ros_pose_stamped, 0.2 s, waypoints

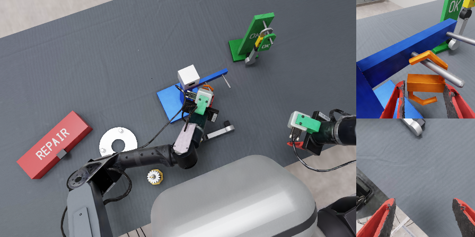R 181 -318 204, 27 26 -93, 69 -72 0, 52. L 405 -148 151, 67 -64 -38, -68 -73 2, 36. Camera 204 34 919, 21 -9 -97, -39 -92 0
right_pose: {position: {x: 0.1812, y: -0.3181, z: 0.2043}, orientation: {x: -0.911, y: -0.365, z: -0.177, w: 0.073}}
right_gripper: {position: 0.0524}
left_pose: {position: {x: 0.4052, y: -0.1481, z: 0.1508}, orientation: {x: 0.774, y: -0.297, z: 0.517, w: 0.213}}
left_gripper: {position: 0.0357}

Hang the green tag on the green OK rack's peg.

right_pose: {position: {x: 0.1817, y: -0.3177, z: 0.2041}, orientation: {x: -0.912, y: -0.363, z: -0.179, w: 0.070}}
right_gripper: {position: 0.0529}
left_pose: {position: {x: 0.4050, y: -0.1475, z: 0.1501}, orientation: {x: 0.777, y: -0.295, z: 0.512, w: 0.215}}
left_gripper: {position: 0.0582}
